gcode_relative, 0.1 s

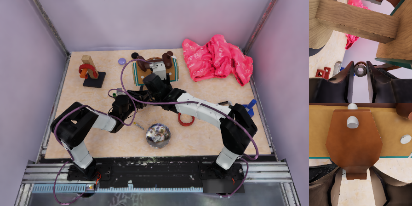R 363 -23 173, 86 9 -51, 13 -99 5, 50. L 361 23 124, 83 -52 -19, 27 7 96, 19. Camera -161 -26 951, 49 2 -87, 0 -100 -3

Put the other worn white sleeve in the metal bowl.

T1 G91 G1 X0.0 Y0.0 Z0.0 A0.0 B0.0 C0.0 S39.6
T2 G91 G1 X-0.3 Y3.6 Z-0.8 A0.0 B0.0 C0.0 S7.8
